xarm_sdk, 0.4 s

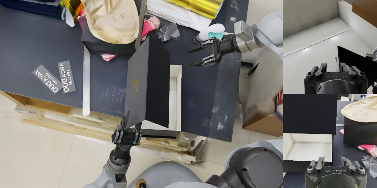R 349 -426 196, 51 53 -68, 73 -69 0, 47. L 306 -127 290, 28 -62 73, -64 -69 -34, 35. Camera 150 -17 1091, 23 -20 -95, -66 -75 0
right.set_servo_cartesian([348.6, -426.3, 196.1, 179.9, -47.2, 46.6])
right.set_gripper_position(393)
left.set_servo_cartesian([305.6, -127.4, 289.7, -25.0, -36.4, 152.6])
left.set_gripper_position(293)

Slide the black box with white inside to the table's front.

right.set_servo_cartesian([353.3, -418.1, 187.6, 180.0, -47.2, 46.8])
right.set_gripper_position(387)
left.set_servo_cartesian([305.7, -128.1, 290.5, -25.3, -36.2, 152.7])
left.set_gripper_position(302)
